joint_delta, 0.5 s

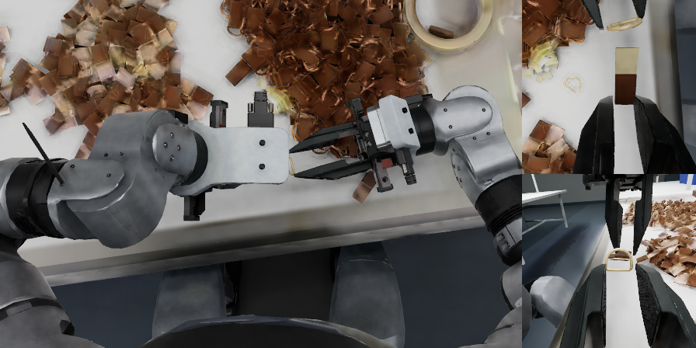R joints -30 -37 41 27 49 -23 84, 194 -29 89, -24 97 2, 97 24 -8, 20. L joints -59 45 -46 -47 -22 92 -54, 187 32 85, -1 -39 -92, -100 1 1, 13. Camera 133 -6 715, 8 3 -100, -1 -100 -3

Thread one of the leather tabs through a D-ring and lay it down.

R482491555496522483468480 L500500500500500500500487
